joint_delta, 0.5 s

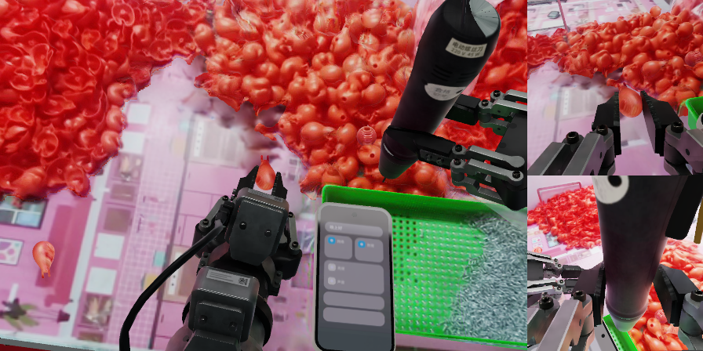R joints 1 36 -30 85 60 -23 -43, 611 -80 191, 38 83 -40, 91 -42 -3, 38. L joints 27 -63 29 -110 -66 24 -64, 597 25 65, 89 -9 -45, -10 -100 1, 18. Camera 291 49 704, 43 -3 -90, 13 -99 10

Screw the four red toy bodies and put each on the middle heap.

R534501492437466517445462 L396378537703498475544482
